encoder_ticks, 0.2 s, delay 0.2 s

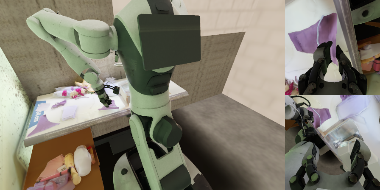R joints -131 77 154 -113 50 27 44, 305 51 327, 14 26 -96, 79 -60 -5, 90. L joints 158 55 -108 -122 48 -7 -15, 198 200 50, -10 -22 -97, -92 40 0, 8. Camera -576 353 629, 73 -41 -55, -49 -87 0
559,2922,3798,761,2619,2354,2553,90,3844,2678,814,665,2599,1972,1874,8

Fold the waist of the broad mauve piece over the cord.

559,2922,3798,761,2619,2354,2553,90,3851,2723,776,730,2556,1935,1899,0
